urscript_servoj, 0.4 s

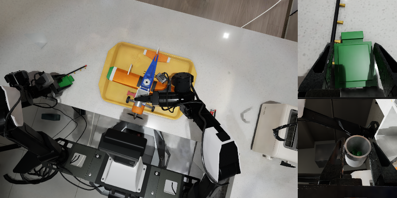R joints 34 109 -85 12 65 35, 311 21 146, -31 94 -15, 1 -15 -99, 30. L joints 40 94 -28 -25 -67 57, 309 387 15, 63 -53 -56, -66 -75 -3, 51. Camera 275 -35 810, 8 3 -100, 29 -96 -1
servoj([0.5863, 1.8962, -1.4796, 0.2044, 1.1391, 0.6081]) # right
rq_move(180) # right
servoj([0.6954, 1.6375, -0.4849, -0.4414, -1.1756, 1.0009]) # left
rq_move(127) # left

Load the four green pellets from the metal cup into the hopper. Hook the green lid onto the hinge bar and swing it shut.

servoj([0.5639, 1.9337, -1.4876, 0.1587, 1.2190, 0.7936]) # right
rq_move(255) # right
servoj([0.6890, 1.6504, -0.4711, -0.4359, -1.1529, 0.9899]) # left
rq_move(230) # left
